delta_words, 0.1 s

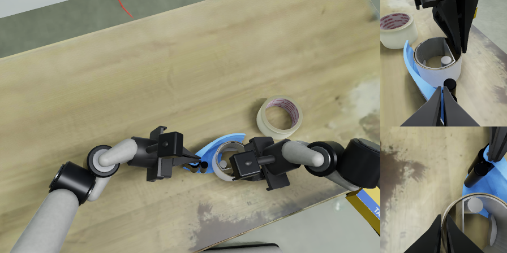R 122 676 121, -62 77 -18, -28 0 96, 6. L 33 662 152, 92 40 -2, -4 4 -100, 2. Camera 726, 3 95 32, 100 -4 0

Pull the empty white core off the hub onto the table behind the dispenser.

R left 4 up 3 near 5 cw 10 close 6 L left 3 down 11 near 6 tipnear 1 tipleft 1 open 1
